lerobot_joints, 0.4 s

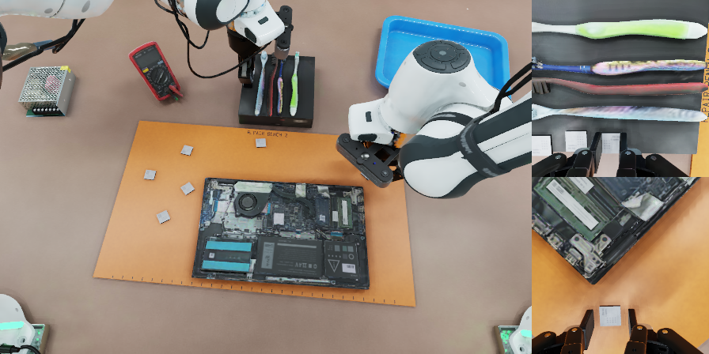R joints 32 16 8 -145 -7 162 -86, 345 -221 17, 1 0 -100, 73 69 0, 40. L joints -40 49 -1 -77 2 126 52, 573 61 54, -1 0 -100, -100 6 1, 22. Camera -8 8 709, 43 1 -90, 2 -100 0
{"right_j1.pos": 32.1, "right_j2.pos": 16.3, "right_j3.pos": 7.9, "right_j4.pos": -144.7, "right_j5.pos": -6.9, "right_j6.pos": 161.6, "right_j7.pos": -86.3, "right_grip.pos": 46, "left_j1.pos": -40.0, "left_j2.pos": 49.1, "left_j3.pos": -0.6, "left_j4.pos": -76.9, "left_j5.pos": 1.7, "left_j6.pos": 126.0, "left_j7.pos": 52.3, "left_grip.pos": 24}

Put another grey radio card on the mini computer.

{"right_j1.pos": 32.1, "right_j2.pos": 16.3, "right_j3.pos": 7.9, "right_j4.pos": -144.7, "right_j5.pos": -6.9, "right_j6.pos": 161.6, "right_j7.pos": -86.3, "right_grip.pos": 45, "left_j1.pos": -39.8, "left_j2.pos": 48.7, "left_j3.pos": -0.9, "left_j4.pos": -77.3, "left_j5.pos": 1.7, "left_j6.pos": 126.1, "left_j7.pos": 52.6, "left_grip.pos": 0}
